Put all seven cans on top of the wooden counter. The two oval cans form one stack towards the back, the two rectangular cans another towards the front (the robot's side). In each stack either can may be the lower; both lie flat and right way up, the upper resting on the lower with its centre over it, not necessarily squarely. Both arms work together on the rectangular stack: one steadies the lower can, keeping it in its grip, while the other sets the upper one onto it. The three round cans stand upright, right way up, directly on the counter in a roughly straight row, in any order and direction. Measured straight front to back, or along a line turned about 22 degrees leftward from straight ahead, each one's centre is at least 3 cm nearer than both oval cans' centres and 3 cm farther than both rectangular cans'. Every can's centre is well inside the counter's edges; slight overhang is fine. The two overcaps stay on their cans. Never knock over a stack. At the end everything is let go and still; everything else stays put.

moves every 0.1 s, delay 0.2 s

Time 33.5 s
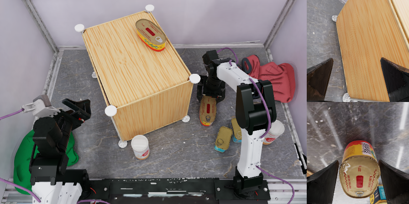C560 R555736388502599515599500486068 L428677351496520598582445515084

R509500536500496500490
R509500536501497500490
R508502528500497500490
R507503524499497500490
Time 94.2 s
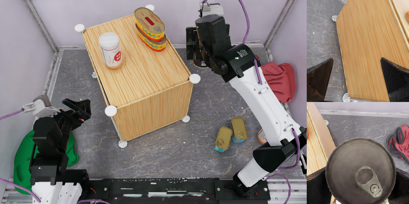C560 R535648390499548588600493504073 L428677351496520598582445515084

R433484501503470508490
R429484499503469509490
R428485497503468509490
R431486497503470509490
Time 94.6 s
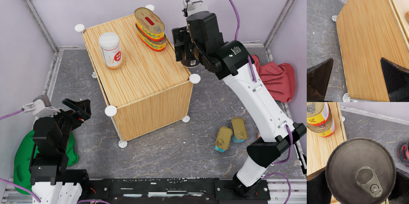C560 R523646389483549585597493523073 L428677351496520598582445515084

R428486495503469510490
R426487493503468510490
R430487493503470510490
R427488494503470510490
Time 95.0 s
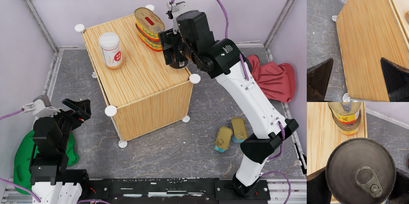C560 R511646387468551580592494540073 L428677351496520598582445515084

R425490494503470511490
R433489496503473511490
R437494501503476511490
R443494505504479511490
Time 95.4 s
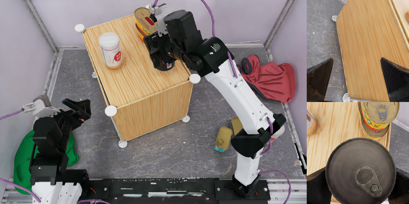C560 R498647385455552573584495555073 L428677351496520598582445515084

R448492507504482511490
R452493508505484512490
R456492507505485512490
R460492506505486513490
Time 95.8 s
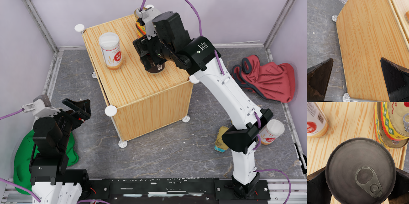C560 R490651386451554568579495561073 L428677351496520598582445515084

R461490506505486513490
R461493506505486513490
R463493505505487512490
R464493505505487512490
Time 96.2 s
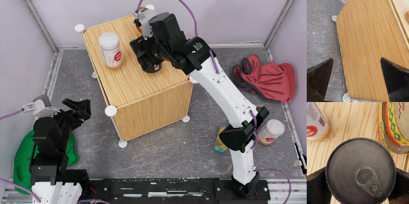C560 R488653387450554567578495562073 L428677351496520598582445515084

R466493503505487512490
R467495501504487511490
R469496499503487510490
R471498496502487509490
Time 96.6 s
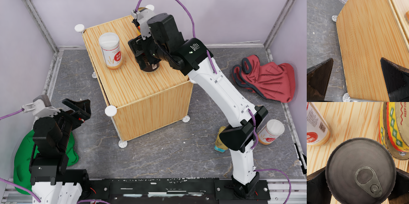C560 R486654389448551569578496562073 L428677351496520598582445515084

R472499495501487508490
R473499494501486508490
R473499494500486508514
R473499494500486508512
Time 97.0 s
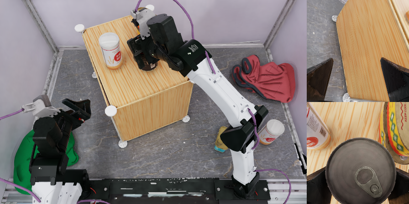C560 R485654391447549570578496562073 L428677351496520598582445515084

R474499494500487507512
R475501493500487507500
R476503492499487506500
R478504491498487505500
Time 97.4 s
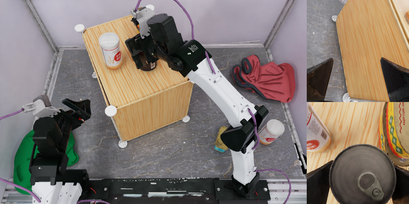C560 R484653391446547570578496562084 L428677351496520598582445515084

R481501490498488505500
R483501491498490504500
R485502491498491503500
R489503492497493502500
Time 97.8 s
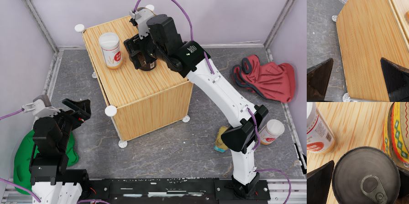C560 R482653391442545569576498565084 L428677351496520598582445515084

R492503493497494501500
R494504495498496500500
R496504497
R498504498
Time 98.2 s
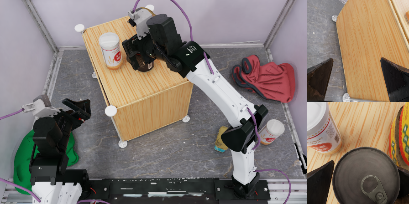C560 R479652390437543565572500569084 L428677351496520598582445515084

R499504499
R499504499
R500504499
R500504500
R500503500
R500504500
R500503500
R500503500
R500503500
R501503500
R501503501
R501503501
R501502501
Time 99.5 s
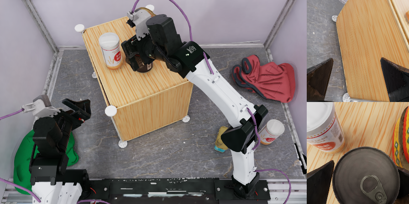C560 R478652389436544563571500571084 L428677351496520598582445515084

hold
hold
hold
R503495498
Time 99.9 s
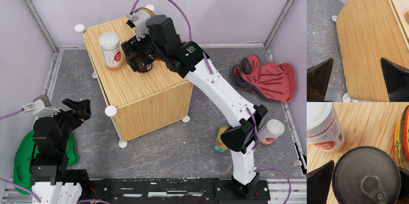C560 R478653389437545563570500571084 L428677351496520598582445515084

R506489495
R510485491
R514481488500502501500
R517480486501503502500
R520477483501504503500
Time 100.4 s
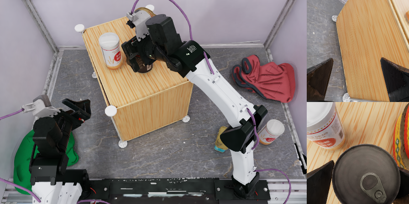C560 R479653388437547562570500571084 L428677351496520598582445515084

R527473476502506503500
R533471470502508503500
R539473465502512503500
R542476463501515503500
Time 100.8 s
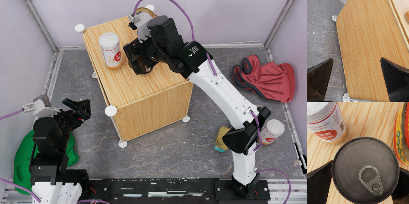C560 R482653384439549562571501570084 L428677351496520598582445515084

R541482467501516503500
R544489472500520503500
R546497476500524502500
R545502479499524501500
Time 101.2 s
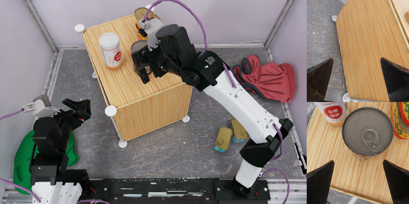C560 R490648371443549566577502564084 L428677351496520598582445515084

R547503479500526501500
R550504481500527501500
R549504485501526501500
R552505486501526501500
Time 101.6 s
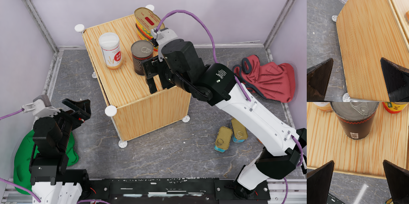C560 R499650363455552573586503551084 L428677351496520598582445515084

R554507488501527501500
R551508489501526501500
R554510490501526501500
R556511491502527500500
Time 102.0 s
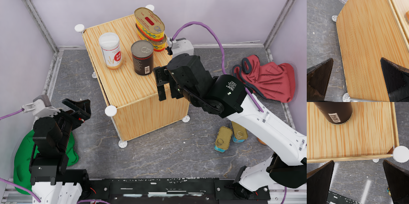C560 R510653357470554579594504533084 L428677351496520598582445515084

R554512492502526500500
R556512492503526499500
R557513493503527499500
R555513494503525498500
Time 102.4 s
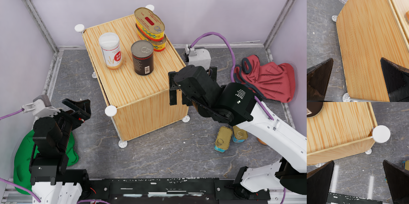C560 R522657353485555582599505514084 L428677351496520598582445515084

R557514495503526498500
R559515496503527498500
R555514497503525497500
R557515498504527497500
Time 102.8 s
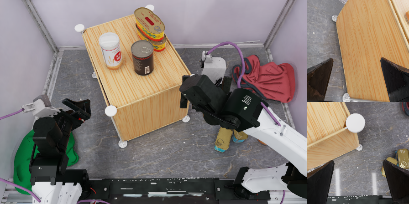C560 R533661350500556583600505496084 L428677351496520598582445515084

R558517497504528497500
R552515498504525496500
R554516497504526496500
R555516497504527496500
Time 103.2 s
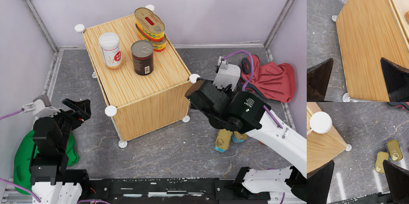C560 R544667349517557580597505476084 L428677351496520598582445515084

R548514497504523495500
R550515496504525495500
R550516495505526494500
R555521495504530494500
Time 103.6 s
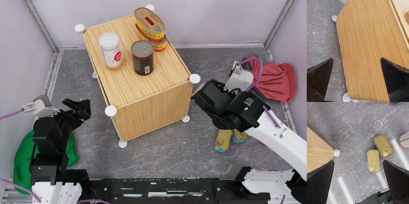C560 R555672348533558574590504457084 L428677351496520598582445515084

R558522494504532493500
R555522494504532493500
R552523494504531492500
R550525493503531492500
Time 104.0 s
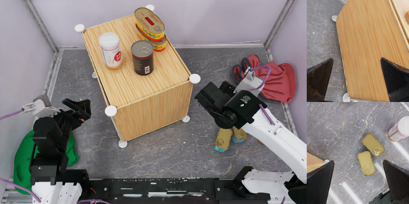C560 R566679348551558563576504435084 L428677351496520598582445515084

R549525493502531491500
R548525492502530491500
R547525492502530491500
R546527491501529491500
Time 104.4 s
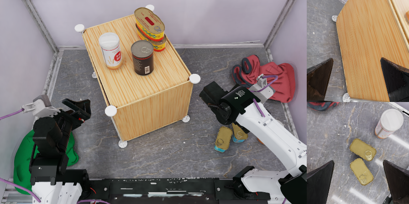C560 R577688347568558545554503416084 L428677351496520598582445515084

R545527491501529491500
R544530490500528492500
R541530491501525492500
R532522492502519493500
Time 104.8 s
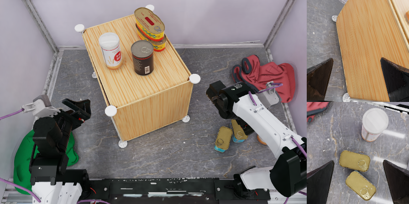C560 R587698346579557522526500404084 L428677351496520598582445515084

R526520493502514494500
R522518494501511494500
R522518493500510494500
R521517492499509494500
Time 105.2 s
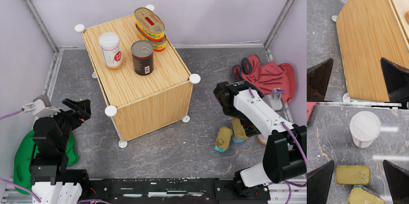C560 R594706345583555506506501400084 L428677351496520598582445515084

R518512491499507494500
R516509491499504495500
R515507491498503495500
R515507490497503495500
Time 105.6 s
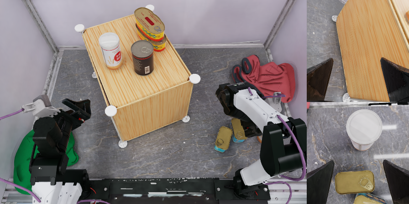C560 R597711346584555500499502400084 L428677351496520598582445515084

R515508489496502495500
R515509489496502495500
R514508488496502495500
R513504489496501495500
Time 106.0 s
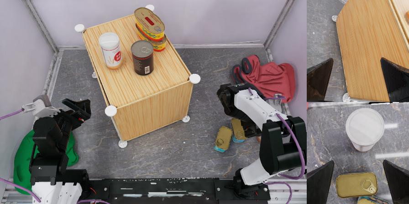C560 R598714346583555499496504400084 L428677351496520598582445515084

R512502489495501495500
R512500488495500495500
R512500488495500494500
R511499487495500494500
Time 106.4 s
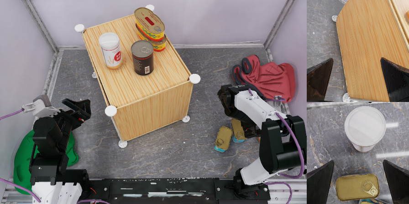C560 R599715346583555498495504400084 L428677351496520598582445515084

R511499487495500494500
R511497489495500495500
R509495493496500495500
R506495496498499496500
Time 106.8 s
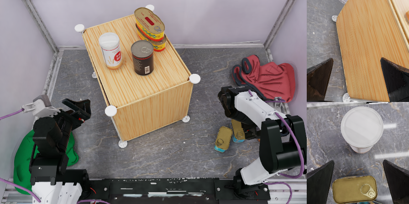C560 R600717345584554497494503400084 L428677351496520598582445515084

R503496497498499498500
R501498498
R500499499
R499499500
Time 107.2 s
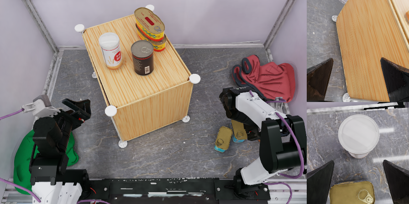C560 R602716343586551495494501400084 L428677351496520598582445515084

hold
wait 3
R502505501
R504511501
R508517501
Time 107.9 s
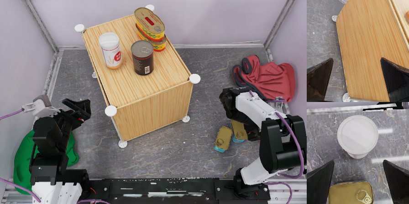C560 R602716343586551495495499400084 L428677351496520598582445515084

R511521502502501500500
R513520504503501500500
R513519506504501500500
R513516507504500500500
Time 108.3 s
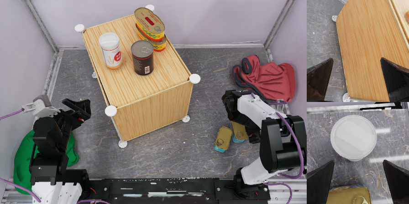C560 R605719341586551493493497400084 L428677351496520598582445515084

R513515508503499499500
R513512508503499499500
R513510508504499499500
R512509508504499499500
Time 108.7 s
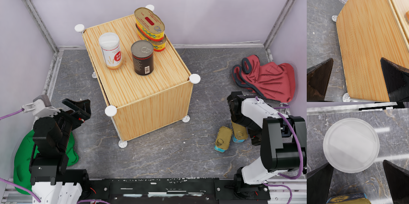C560 R608724341585552491492497400084 L428677351496520598582445515084

R511508508504499499500
R511506508504498499500
R510504508504498499500
R510503507504499498500
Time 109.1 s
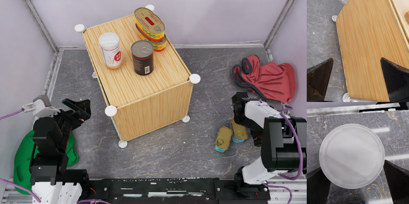C560 R612727341585552491492496400084 L428677351496520598582445515084

R509502508504499498500
R509502507504499498500
R508503506504499499500
R507502506504500499500
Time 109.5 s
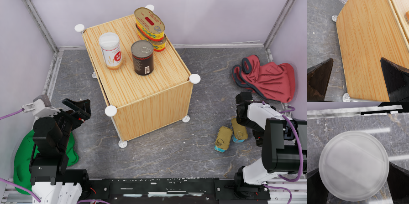C560 R614728341585552492493497400084 L428677351496520598582445515084

R506501507504500498500
R505501507504500498500
R505501506504500498500
R504501505504500499461
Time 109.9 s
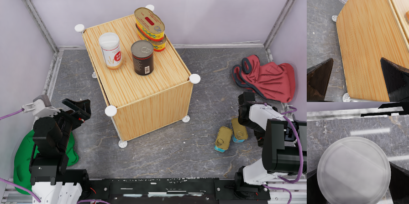C560 R616728341585552492493497400084 L428677351496520598582445515084

R504501505504500499461
R503500505504500499472
R502500504503500499482
R501500504503500499482
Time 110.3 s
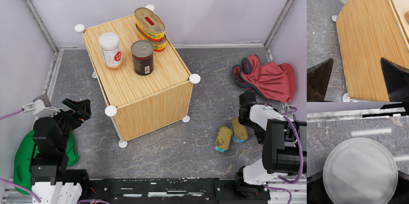C560 R616729341585552493493498400064 L428677351496520598582445515084

R501500503502500499482
R501494502
R500488502
R499478501
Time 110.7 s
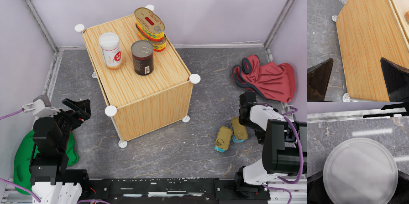C560 R617729342586551494493499400064 L428677351496520598582445515084

R499468502
R498459504
R498454508503500499490
R498464507
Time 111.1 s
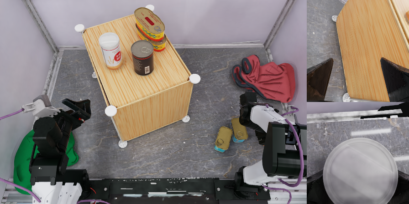C560 R616726340585552493493497400064 L428677351496520598582445515084

R499475504
R499485502
R499487504
R499487507503501499490
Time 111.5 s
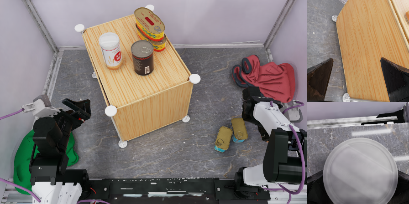C560 R616719341585552493493497400064 L428677351496520598582445515084

R499487508504501499490
R499488508504501499490
R499493506503500499490
R500497502
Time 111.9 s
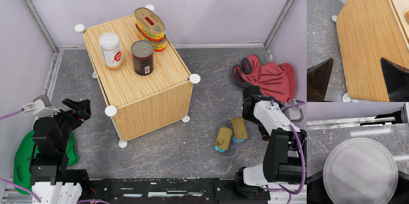C560 R616717341585552493493498400064 L428677351496520598582445515084

hold
hold
hold
R497488502500497499490
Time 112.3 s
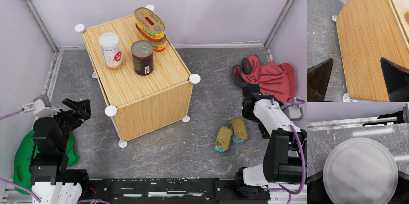C560 R616716342585552493493499400064 L428677351496520598582445515084

R494477504500495499490
R484462508501488499490
R476452511500483499490
R469449511498477499490
R466451511496475499490
R466455510494474498490
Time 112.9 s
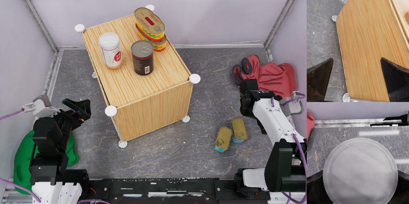C560 R610705346585552506504505400064 L428677351496520598582445515084

R466457510493474498490
R465458511493473498490
R464458513494473498490
R463459514495473498490
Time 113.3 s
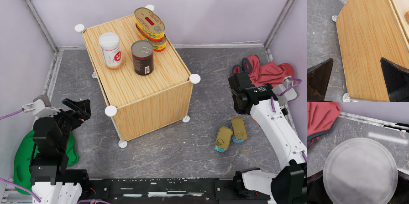C560 R598690350581551528531504405064 L428677351496520598582445515084

R461461515496472499490
R460462516496472499490
R458462517496471499490
R457461518497471499490
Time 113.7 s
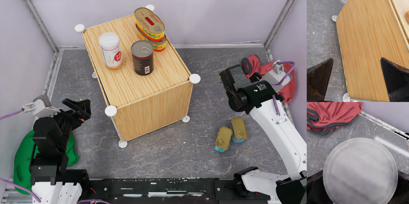C560 R587676355572550549555502416064 L428677351496520598582445515084

R455462520497471499490
R453465522496471499490
R450467524496470499490
R448468525496469499490
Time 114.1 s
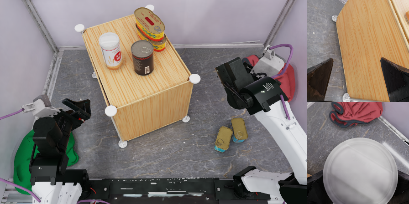C560 R575662358557549566575502434064 L428677351496520598582445515084

R446468525497469500490
R445467525498468500490
R443468525499468501490
R443471524499467501490
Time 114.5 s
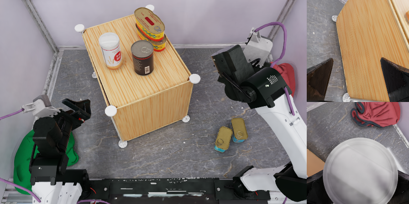C560 R563651362539551577590499456064 L428677351496520598582445515084

R442472523500466501490
R441474523500466501490
R440475522501465502490
R440478521501465503490
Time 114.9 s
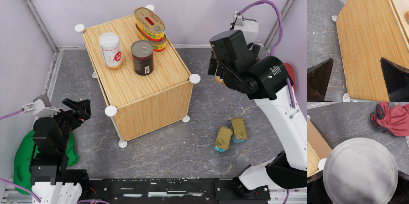C560 R551642366518552583598498480064 L428677351496520598582445515084

R441481520502464503490
R442485518502463504490
R443487517503463505490
R445490517504463505490
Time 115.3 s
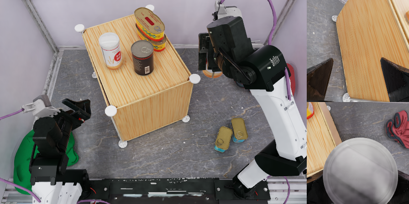C560 R539637369496555583600496507064 L428677351496520598582445515084

R446492517505463506490
R447494519506464508490
R445495521508463509490
R444499524508465510490
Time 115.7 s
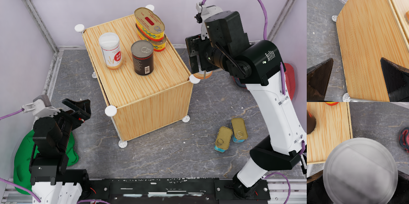C560 R530639369475560576594496534064 L428677351496520598582445515084

R444503524508466510490
R445501526509469511490
R447499529510473511490
R450497529511477511490
